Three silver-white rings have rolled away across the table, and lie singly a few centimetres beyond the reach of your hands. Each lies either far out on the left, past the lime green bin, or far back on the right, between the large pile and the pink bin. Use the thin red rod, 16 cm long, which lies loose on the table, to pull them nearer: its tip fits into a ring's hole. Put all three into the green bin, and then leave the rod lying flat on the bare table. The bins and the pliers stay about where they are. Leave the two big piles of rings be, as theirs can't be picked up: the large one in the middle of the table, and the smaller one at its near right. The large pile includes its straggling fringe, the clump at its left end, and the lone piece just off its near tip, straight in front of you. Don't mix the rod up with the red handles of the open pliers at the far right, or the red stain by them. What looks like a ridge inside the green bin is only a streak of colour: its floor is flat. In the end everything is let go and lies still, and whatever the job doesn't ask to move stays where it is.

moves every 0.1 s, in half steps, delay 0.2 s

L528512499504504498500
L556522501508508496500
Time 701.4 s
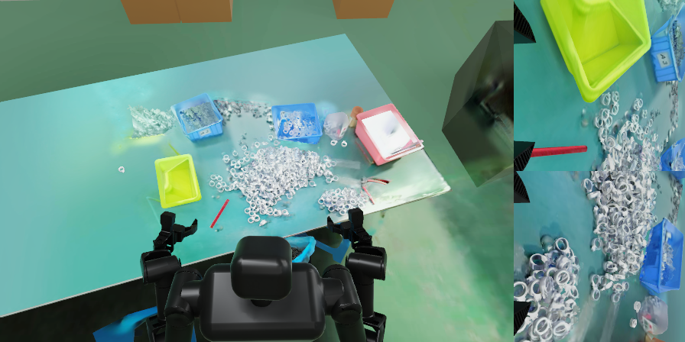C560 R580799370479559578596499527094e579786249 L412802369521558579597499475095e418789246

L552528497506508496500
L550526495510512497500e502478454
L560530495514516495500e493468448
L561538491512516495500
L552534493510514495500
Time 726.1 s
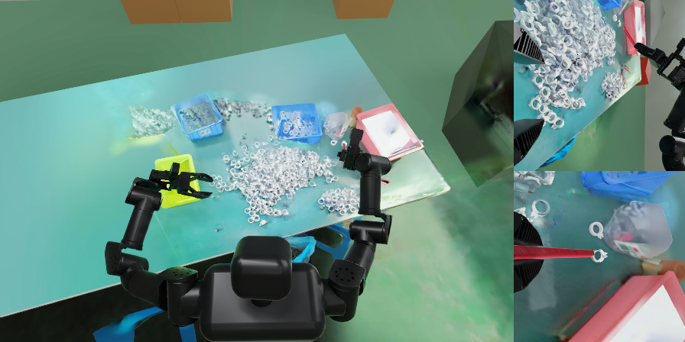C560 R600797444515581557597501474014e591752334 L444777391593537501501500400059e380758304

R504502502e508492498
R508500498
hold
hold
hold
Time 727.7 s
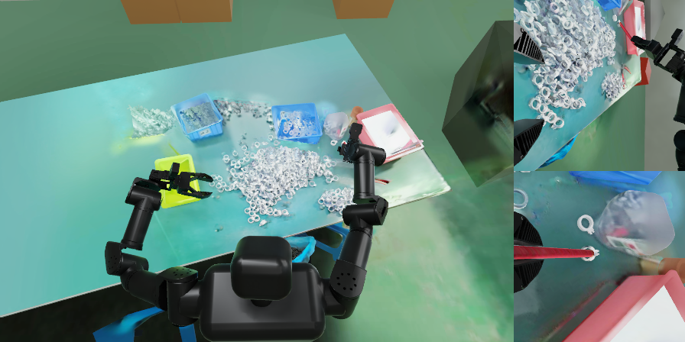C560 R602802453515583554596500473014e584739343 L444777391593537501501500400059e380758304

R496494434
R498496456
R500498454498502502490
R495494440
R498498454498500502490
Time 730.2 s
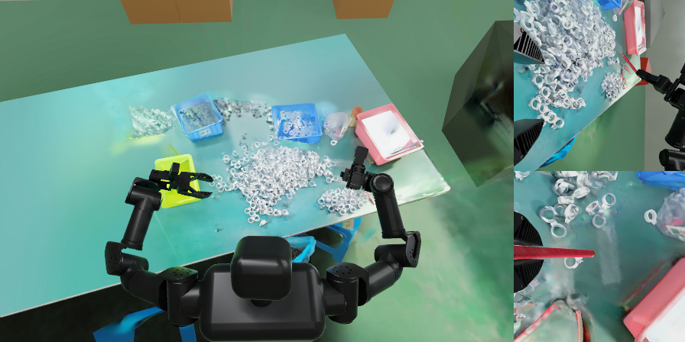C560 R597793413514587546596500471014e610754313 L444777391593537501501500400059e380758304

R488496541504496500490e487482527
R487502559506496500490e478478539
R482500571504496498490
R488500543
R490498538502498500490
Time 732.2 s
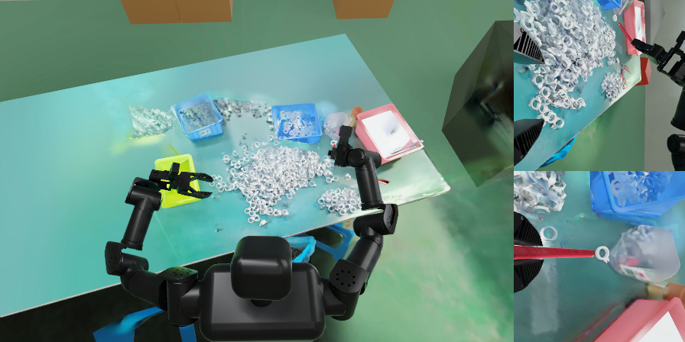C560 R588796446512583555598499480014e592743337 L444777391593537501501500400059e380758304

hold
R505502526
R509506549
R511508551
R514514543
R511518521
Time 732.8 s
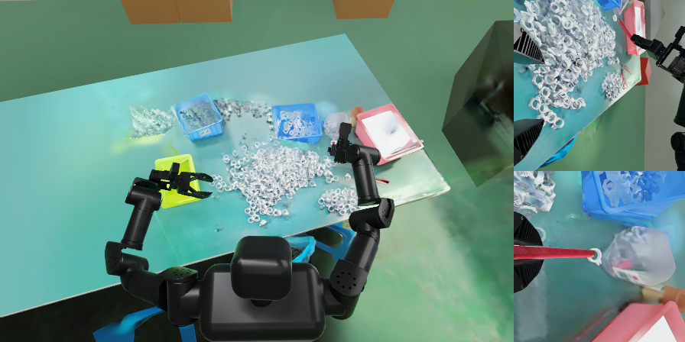C560 R589798452511583555598500481014e588739341 L444777391593537501501500400059e380758304

R508516504
R506518498
R500516498
R503508482498500502490
R506500468496502502490
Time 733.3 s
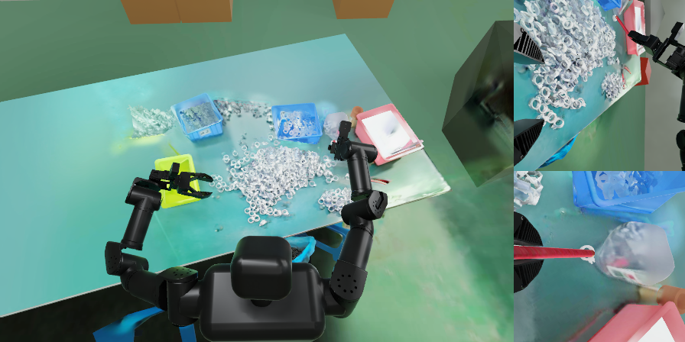C560 R590802456512583555598500480014e582735345 L444777391593537501501500400059e380758304

R515496449496502500490
R509494436496502502490
R516496431494502502490
R514496433494502502490
R508496460e519528473
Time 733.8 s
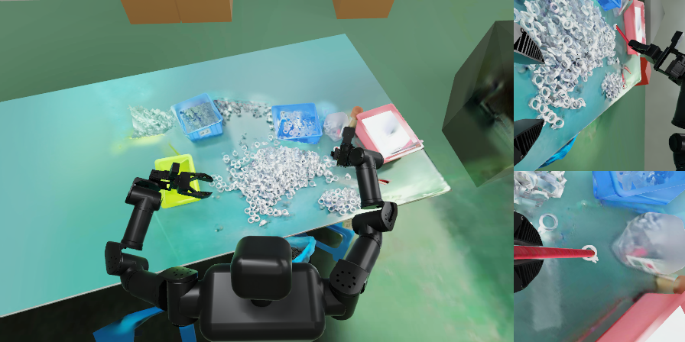C560 R593801446512585552597500478014e591742338 L444777391593537501501500400059e380758304

R510498458498502500490e517528473
R507494440496504504490
R512498459
R512498459496502500490
R513494441494502500490
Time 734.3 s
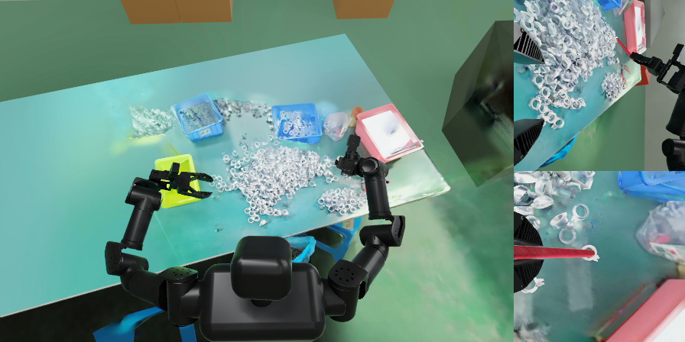C560 R595800431512587547597501475014e600750328 L444777391593537501501500400059e380758304

R519498439
R515498451496502500490
R507488472
R504476492e518480493
R481468485508500498490e525490473
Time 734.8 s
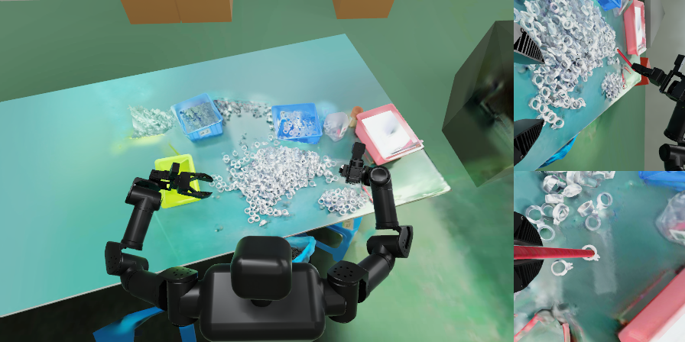C560 R598799419512589543596500473014e606753319 L444777391593537501501500400059e380758304

R464468470512502495490
R444490457514500495490
R442500455516500495490
R446504453516500493490e525514443
R446504455516500493490e523506447
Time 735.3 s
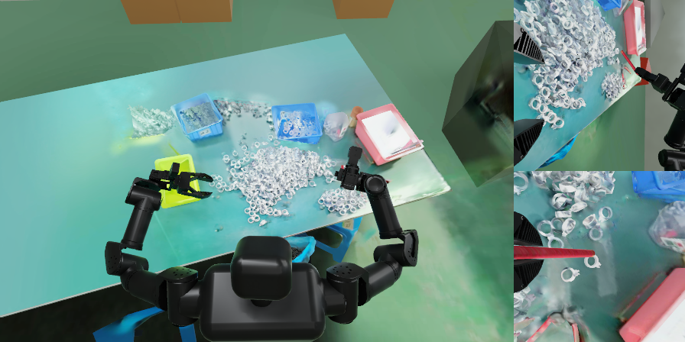C560 R590793412515585551596500471014e610755311 L444777391593537501501500400059e380758304

R442506453514500493490
R440510453514500495490
R442510455516500495490
R442512453516500495490e500520464
R442514453514500497490e498518470
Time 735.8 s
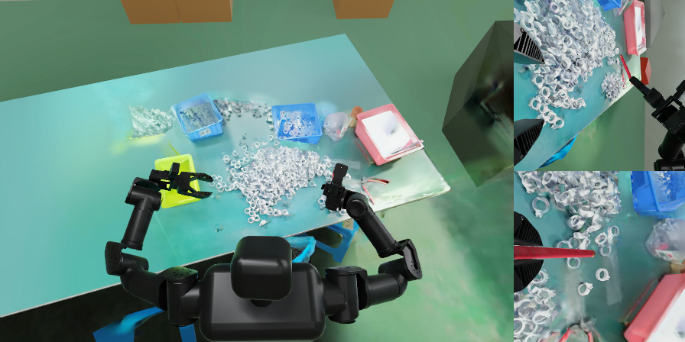C560 R577794402521575563595499469014e613761299 L444777391593537501501500400059e380758304

R444522453514500495490
R442530455514500495490
R444534455512500497490
R448538457514502497490
R450544459514502495490
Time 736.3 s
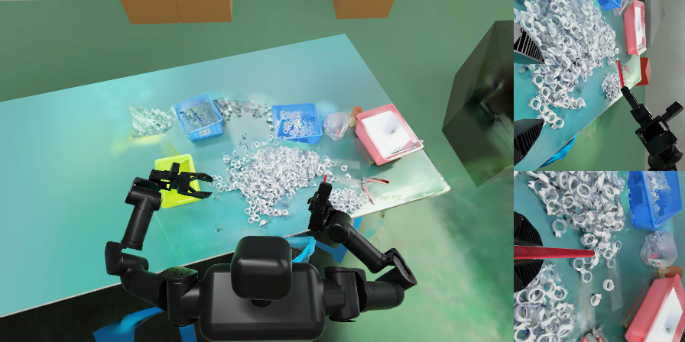C560 R565797392526564572595499467014e610768291 L444777391593537501501500400059e380758304

R450550457510500497490
R452548459512500497490
R456548464512500495490e449546443
R460548466508500496490e447542443
R475536475504502498490
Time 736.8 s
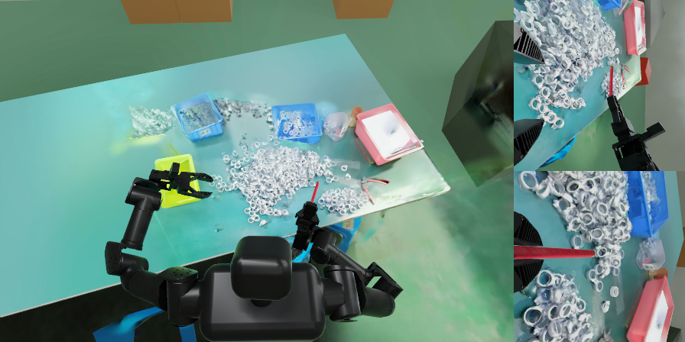C560 R552807383530550581594499465014e601779281 L444777391593537501501500400059e380758304

R483526481504502498490
R483522485506500498490
R483524485504500498490e470516464
R487520487504500498490e468516464
R493518490
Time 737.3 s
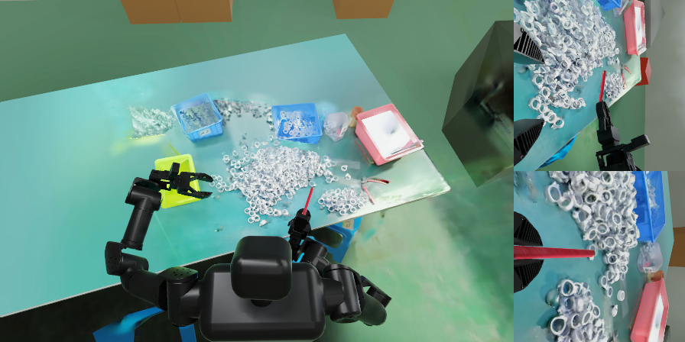C560 R546814377532543584593500465014e593785272 L444777391593537501501500400059e380758304

R498510496
R498508498
R498510498e481506479
R498514498e477508477
R502516496
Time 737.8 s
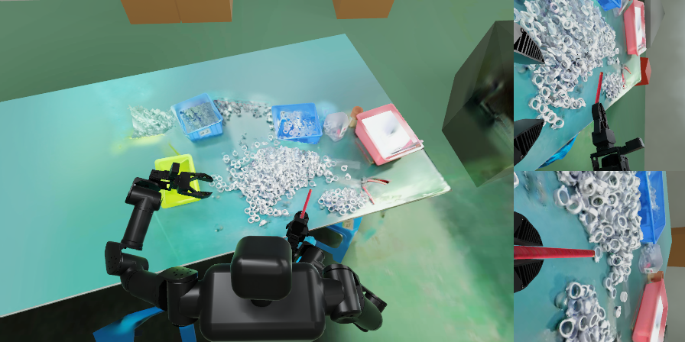C560 R544817376532542585594500465014e589787268 L444777391593537501501500400059e380758304

R502512498
R500506498
hold
hold
hold
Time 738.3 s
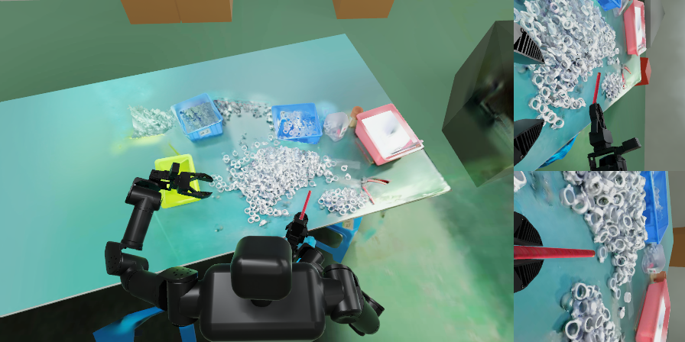C560 R544819376533542585593500464014e586788265 L444777391593537501501500400059e380758304

R500500500500500500540 L500500500500500500507
R500500500500500500540 L500500500500500500507
R500500500500500500540 L500500500500500500505
R500500500500500500529
R500500500500500500516
R500500500500500500508
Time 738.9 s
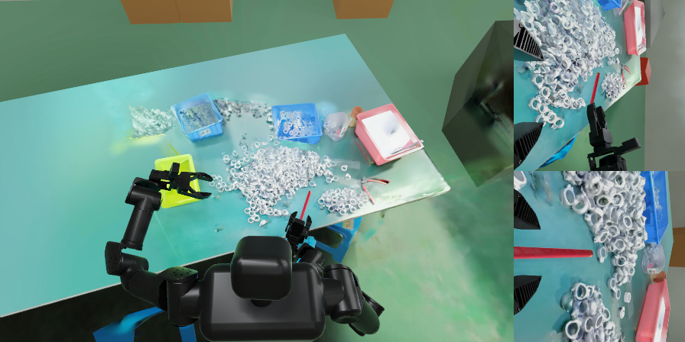C560 R544819376532542585593500464050e586788265 L444777391593537501501500400065e380758304

hold
hold
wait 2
R513478513494498502500 L476508501496494502500
R527454523490496501500 L452516501492486504500
R529448526496498500500 L456516502494488504500
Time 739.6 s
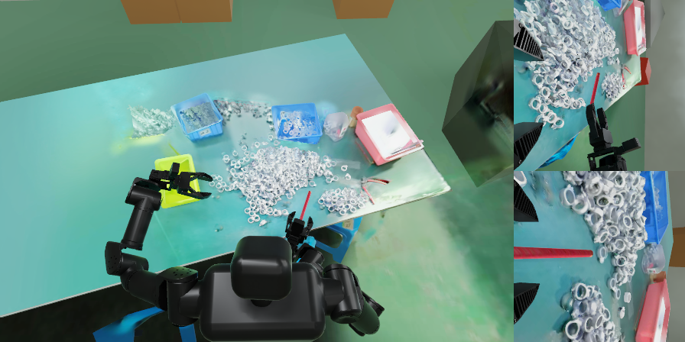C560 R544819375532544584594500465065e587788265 L443777391593537501502499400066e379758304

R536468532494496502500e513494513 L466514500492486504500
R548482541486492503500e517492519 L466512498490480503500
R561476549486494501500 L462514496488478505500
R542478534494498500500 L480510495492488504500
R542488534494498500500 L480510495494488504500
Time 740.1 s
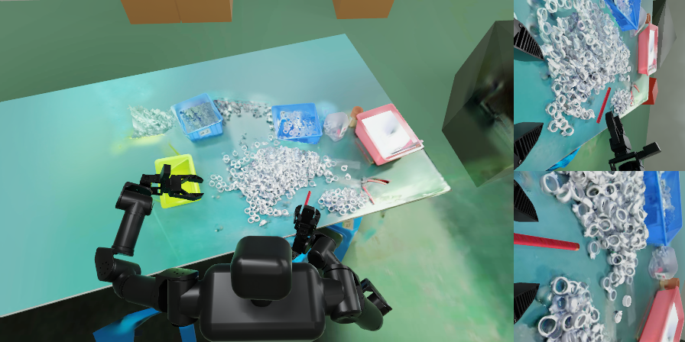C560 R553813383525554580596498471065e592785270 L432780392590541513517492402066e375754298

R546502538486492503500 L470512496490482503500
R565492554486494501500 L462514496488478505500
R544492536492498500500e510492531 L478510497492486504500
R544492534492498500500e508492530 L478510495492488502500e493494482
R546500538486494503500 L470512496490482503500e491488478
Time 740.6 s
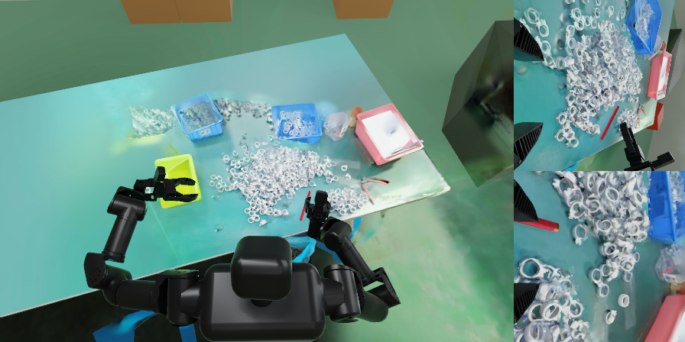C560 R564811392520563575597498476065e599781280 L425783392586545523532486406066e370749292

R567492554486494501500 L464514496490478505500
R542494534492498500500 L480508495494488504500
R544494534492498500500 L478512495492488502500
R546502538486492501500 L470512498490480503500
R565494552486494501500 L462514498488478505500
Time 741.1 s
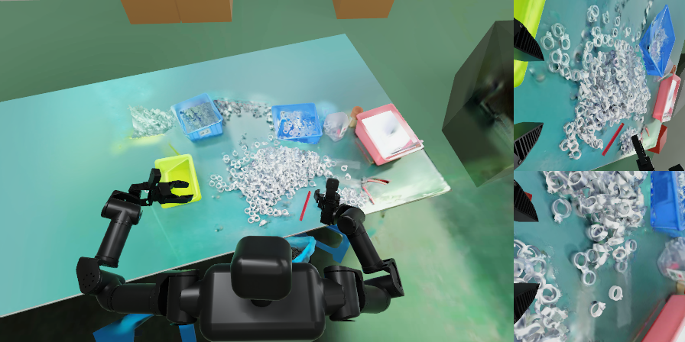C560 R574812401515571569598498481065e603776289 L418785392581550532546480413066e368745287

R540494532492498502500 L478510495492488504500
R540496532490498499500 L478512497494488502500
R546502538486494501500 L470514498492482504500
R563492549486494501500 L462516498488478505500
R540494530490496501500 L478510497492488504500
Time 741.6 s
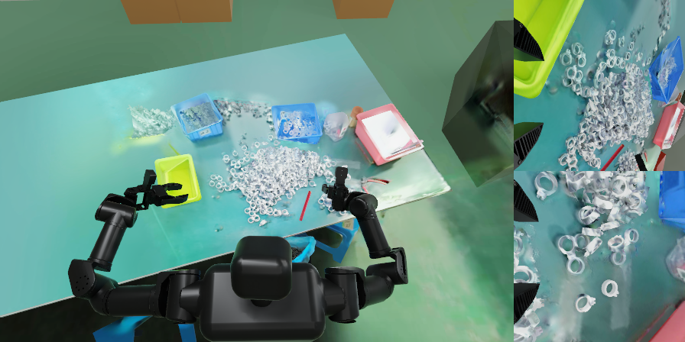C560 R583812409511578562599498486065e606770299 L411787392575554539558476422066e366740284

R540498532490498501500 L478512497492488504500
R546510538484494503500 L468514500490480503500
R560504547484494503500 L462514502490478505500
R538498530490496501500 L478510499494488504500e500510492
R535510526490496499500 L474512501492484504500e502514494
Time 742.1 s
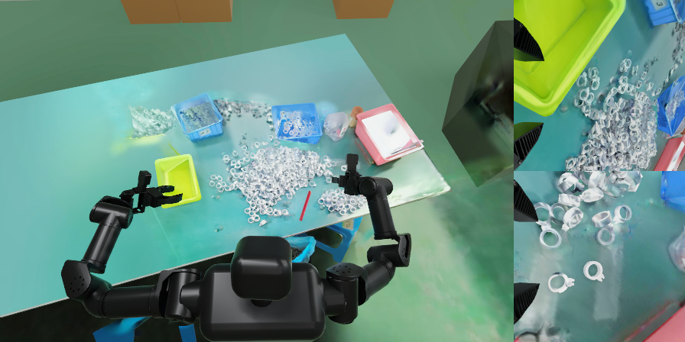C560 R595813419505585552600499492065e606760313 L403790393565560547571473436066e365734281

R542530532484494501500 L460514506490476503500
R539524528486496501500 L464510506492480504500
R521522515492498500500 L455516510490476505500
R512532507 L443518513488468507500
R504524500 L435520517485466509500
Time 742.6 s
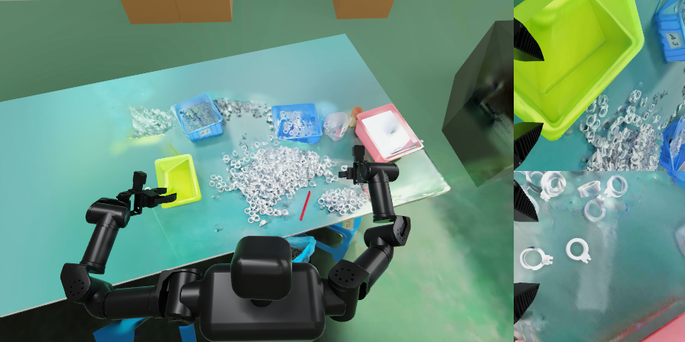C560 R605818427501591542600500497065e602748327 L394794394554566552583472451066e365735280

R504508498 L435522519485466509500
Re506488500 L433518524487466511500
Re506488500 L438516529487468509500
R510498499 L467506520494482504500
R504498500 L465506522494482506500
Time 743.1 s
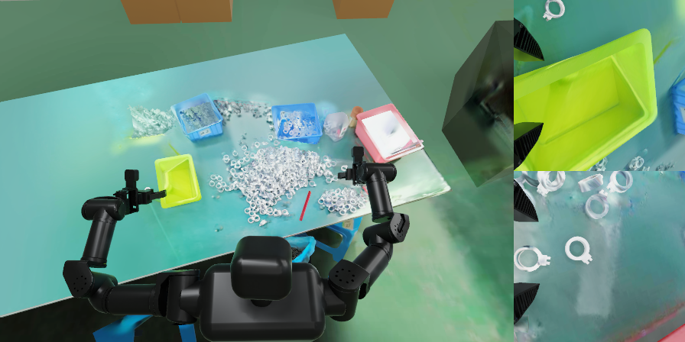C560 R605822428500591541600501498065e601747329 L377800398529577556596476483066e366737285

L445518525487472509500
L465512522492480506500
L467510524494480506500
R502496502 L449524525489472509500
L471520520492482504500
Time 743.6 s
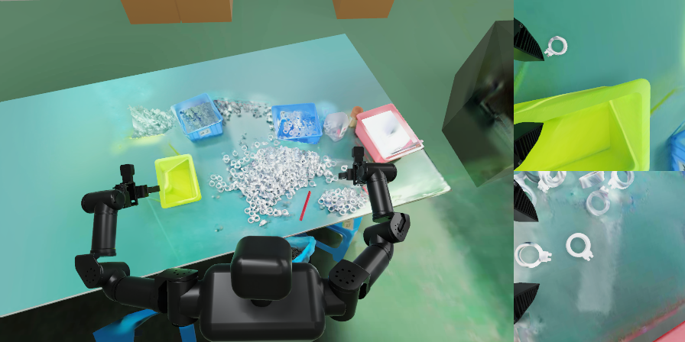C560 R606822428501591541600500498065e601746329 L364804404511584553598483507066e371745297

L473524521492480506500
L463534524487474509500
L483528517490482503500e522496543
L485522515492484504500e516492533
L475528511492482508500
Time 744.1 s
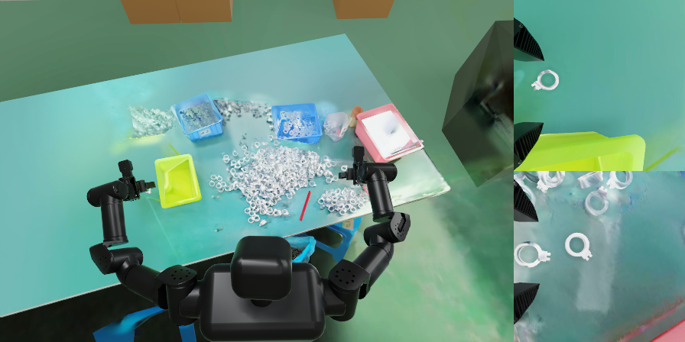C560 R606822428501591541600500498065e601746329 L354811408494589546596492527066e377748308

L489530513492486506500
L489524511494488504500
L494514508498492502500
L498514504
Re504490500 L500514502
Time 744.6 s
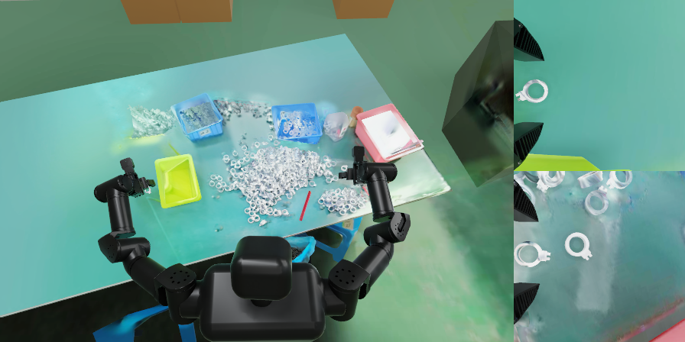C560 R606822428501591541600500498065e601746329 L350817412484591539591498541066e382747317

Re504490500 L500518500498500500500
R506502498 L500516502
L502514504
R496502498 L500514504498498502500
R496500500 L500512500
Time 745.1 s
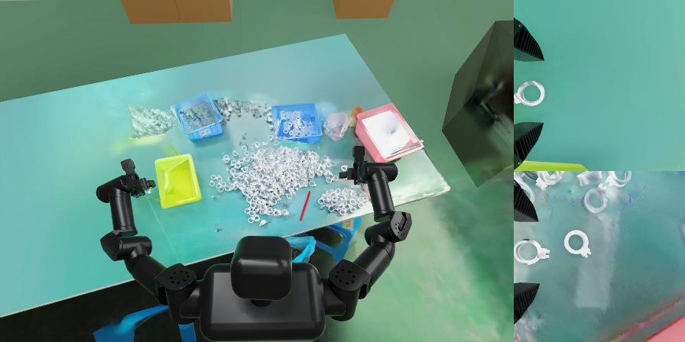C560 R607821428502591541600499497065e602745329 L349820412484591538591499542066e383748318

L502506502e498494500
hold
L496500498
hold
hold
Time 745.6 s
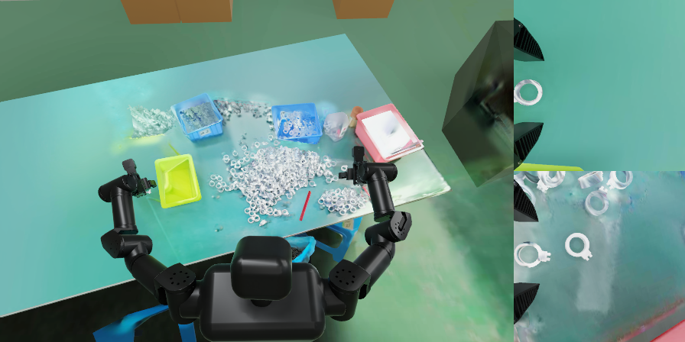C560 R606822428501591541600500498065e602745329 L349822413483591537591500542066e384747320

hold
hold
R502506502500500500460 L502508498500502500460
R504512504500500500460 L504512498500500500460
R500510504500500500460 L500510500500500500460
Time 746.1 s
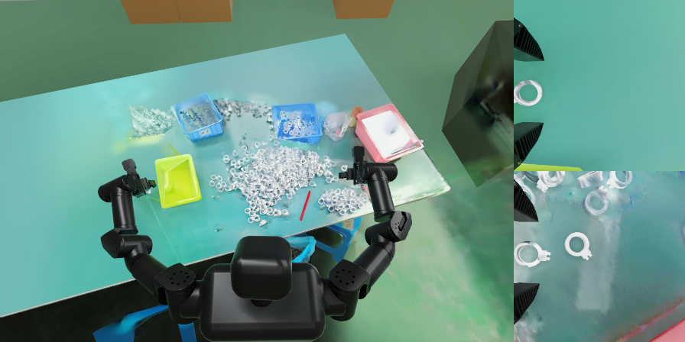C560 R607822428501591541600500497061e602745329 L349822413483591537591500542062e384747320

R496504502500500502460 L502502502502500498462
R480468491500496502471 L500462502500500500472
R465438482500490500472 L500426500500500500472
R451438479502486500472 L503408510504500500472
R441456473500484500490 L505420510
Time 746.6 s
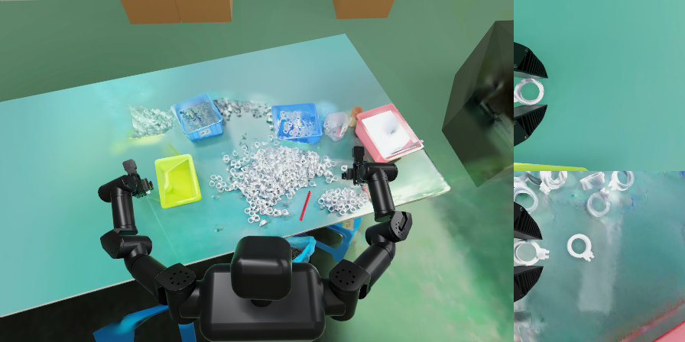C560 R605819427500591541600500499028e602745328 L350819412483592536591500542029e383747319

R442468469500484500490 L511426511
R463478482500490500490 L508450508
R461490478500490500490 L529466516
R444492469500488500490e517498483 L549472519
R434492462500486500490e517496481 L563470527e509496513
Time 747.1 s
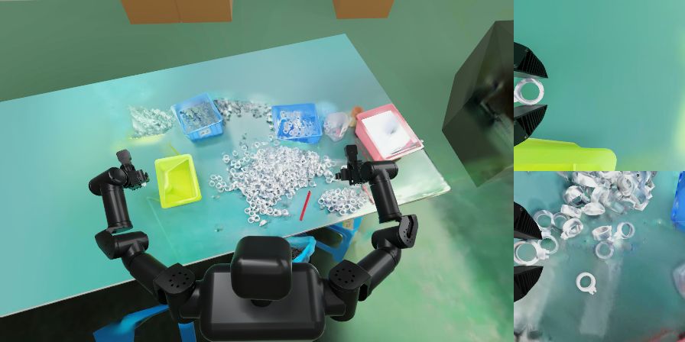C560 R594810422496591541600500509028e607744324 L351803413482591537591500542029e382742320

R463496476500490498490 L539480516e502490506
R457500478500490500490 L533492516
R446502469500488500490 L551498521
R432502464500486500490 L573500528
R457502476500490500490 L545500518
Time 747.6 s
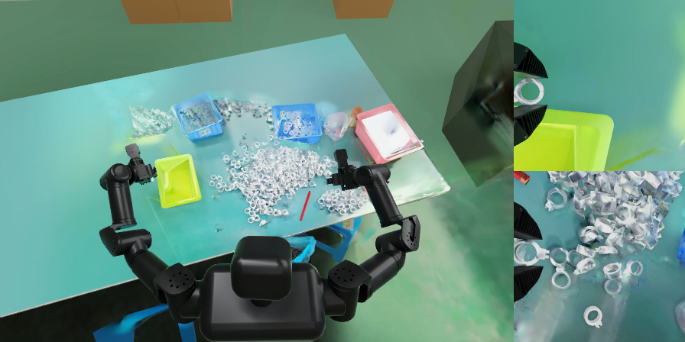C560 R580808414492591540598500519028e610745320 L363798418482591537591501542029e384742323

R455502476500490500490e508490494 L543508518502502498490
R444500469500488500490e508490494 L551516521e512508509
R436502463500484500490 L567522526e517510513
R457500476500490500490 L539516514
R457502476500492500490 L533528512
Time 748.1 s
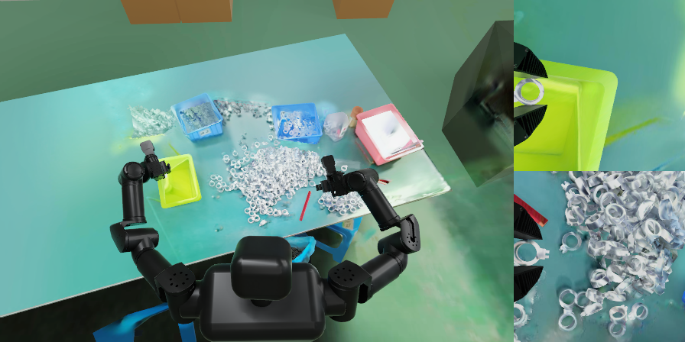C560 R566808406488591539596500529028e611745319 L377800423483591538591499541029e389747325

R444502469500488500490 L531546512
R430504460498484500490 L539560512
R453502473500490500490 L526540507
R453502475500490500490 L516534503
R444502469500488500490e496500506 L512538505
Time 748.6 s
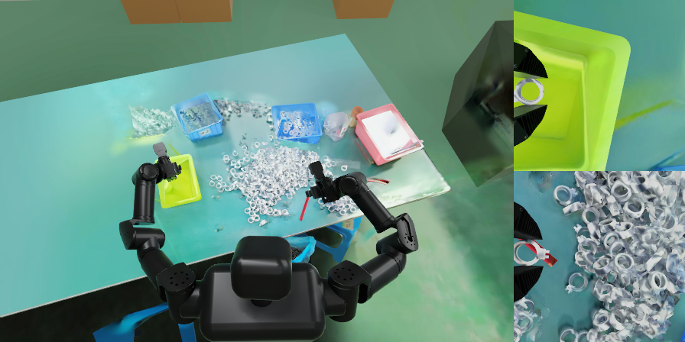C560 R555808400485591538593500537028e610747319 L386809426483591538591500541029e393750327

R430502462500484502490e491502510 L518548505
R457500476500490500490 L510532503
R455500476500490500490 L502522498
R444498469500488500490 L498520500
R428498462500486502490 L498526498
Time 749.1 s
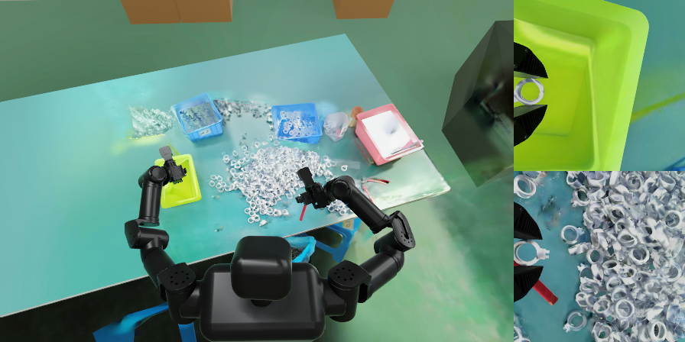C560 R542808392481591536589500545028e608748320 L390818428483591538591500541029e395754327

R453500475500490500490 L500518500
R455500474500490500490 L500508500
R444498469500488500490
R430500462500484502490
R455500476500490500490
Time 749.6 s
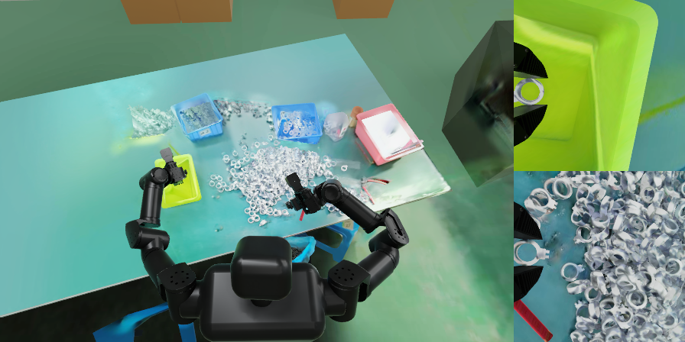C560 R529808385479591534585500553028e604751323 L389821427483591538591500541029e396754327

R455500474500490500490
R442498469502488500490
R430498460500486502490
R455498474500490502490
R457500476500490500490
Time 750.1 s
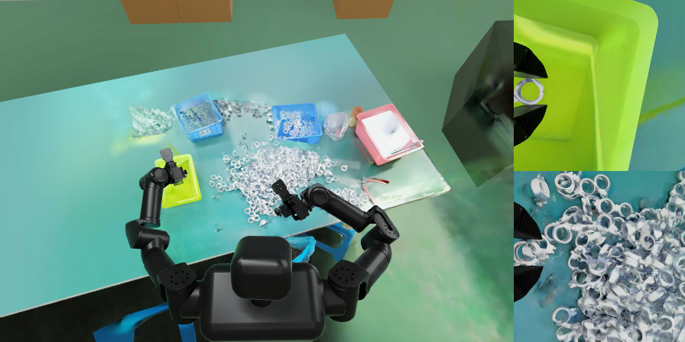C560 R515808378475591532579500561028e599754327 L389821427483591538591500541029e396754327

R443500471500488500490
R430500460500486502490
R457498476500490500490
R455500474500490500490
R445502471502488500490
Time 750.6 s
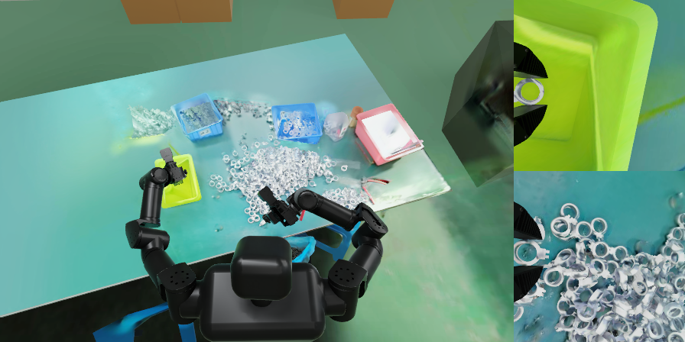C560 R502808370472591530573500569028e591757331 L389821427483591538591500541029e396754327

R432504458500484500490
R457500474500490500490
R459510478500490500490
R449522473500488500490e465504514
R442526463498486502490e461506514
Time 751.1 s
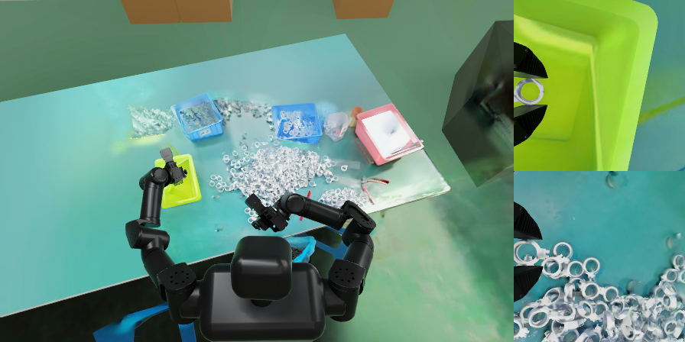C560 R490809364469591527566500575028e583759334 L389821428483591538591500541029e396754327

R463518478500490500490
R473520485500492500490
R475526485500492500490
R477528481498492500490
R481522485498494500490
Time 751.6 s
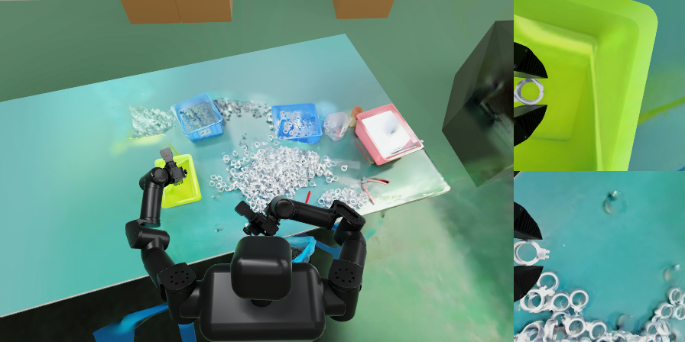C560 R479814359467591525559499581028e576760336 L389821428483591538591500541029e396754327

R485518489498496500490
R490510491
R496510494
R498512496
R498514494
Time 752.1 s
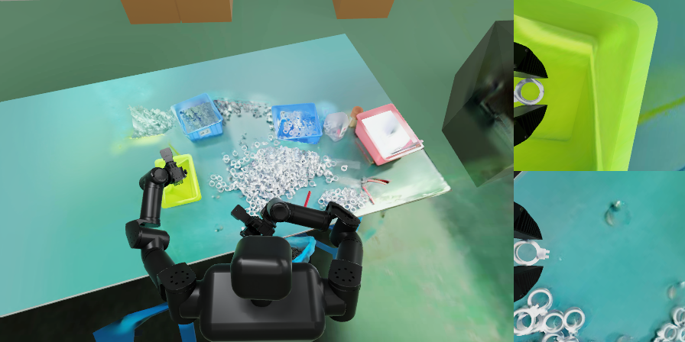C560 R476819356466591523557500582028e572763336 L389821428483591538591500541029e396754327

R498514494
R498514496
R498514496
R498508496
R496502494
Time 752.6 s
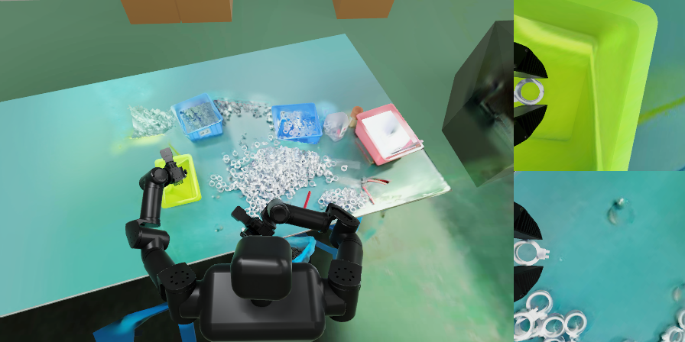C560 R476822356466591523557500582028e572764335 L389821428483591538591500541029e396754327

R496500496
R498500496
hold
hold
R498502498500498500538 L500500500500502500538
R498500498500498500538 L500500500500502500538
